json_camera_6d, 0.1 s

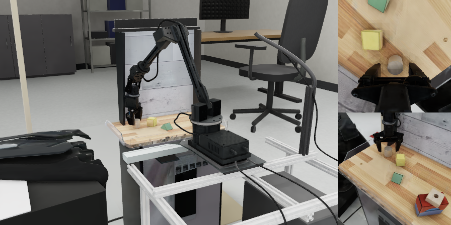R -129 28 1320, 0 95 30, -35 28 -89, 51. Camera 436, -1 -96 -29
{"arm": {"position": [-0.129, 0.028, 1.320], "rotation": [0.937, 0.109, -0.332, -0.349, 0.284, -0.893], "gripper": 0.051}}

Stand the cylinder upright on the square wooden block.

{"arm": {"position": [-0.125, 0.037, 1.320], "rotation": [0.934, 0.098, -0.343, -0.356, 0.272, -0.894], "gripper": 0.048}}
